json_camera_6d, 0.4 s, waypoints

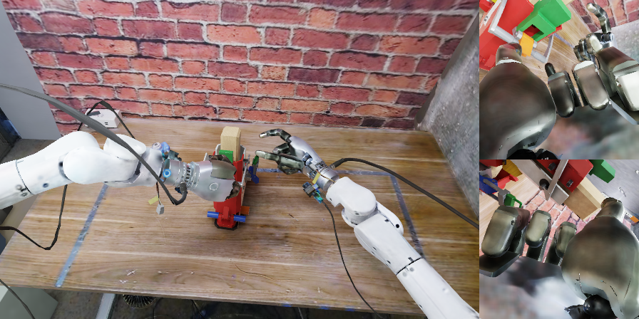R 59 -33 845, -99 -13 11, -17 58 -79, 70, tips -9 -121 249, -6 -204 250, 12 -136 156, 36 -137 150, 50 -146 133. L -45 51 800, 13 -18 98, 99 12 -11, 45, tips -45 144 230, -43 200 228, -16 150 130, 6 152 125, 21 163 111. Camera 880, 0 -68 -74
{"right": {"position": [0.059, -0.033, 0.845], "rotation": [-0.034, 0.802, 0.596, -0.168, 0.584, -0.794], "gripper": 0.070, "thumb": [-0.009, -0.121, 0.249], "index": [-0.006, -0.204, 0.250], "middle": [0.012, -0.136, 0.156], "ring": [0.036, -0.137, 0.150], "little": [0.050, -0.146, 0.133]}, "left": {"position": [-0.045, 0.051, 0.800], "rotation": [0.101, -0.976, -0.195, 0.987, 0.123, -0.105], "gripper": 0.045, "thumb": [-0.045, 0.144, 0.230], "index": [-0.043, 0.200, 0.228], "middle": [-0.016, 0.150, 0.130], "ring": [0.006, 0.152, 0.125], "little": [0.021, 0.163, 0.111]}}

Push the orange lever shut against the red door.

{"right": {"position": [0.059, -0.033, 0.845], "rotation": [-0.035, 0.802, 0.596, -0.169, 0.583, -0.795], "gripper": 0.072, "thumb": [-0.009, -0.122, 0.249], "index": [-0.006, -0.203, 0.250], "middle": [0.012, -0.136, 0.156], "ring": [0.036, -0.137, 0.150], "little": [0.050, -0.146, 0.133]}, "left": {"position": [-0.048, 0.102, 0.820], "rotation": [0.061, -0.903, -0.425, 0.987, 0.119, -0.112], "gripper": 0.043, "thumb": [-0.045, 0.143, 0.231], "index": [-0.043, 0.200, 0.228], "middle": [-0.016, 0.150, 0.130], "ring": [0.006, 0.152, 0.125], "little": [0.021, 0.163, 0.111]}}
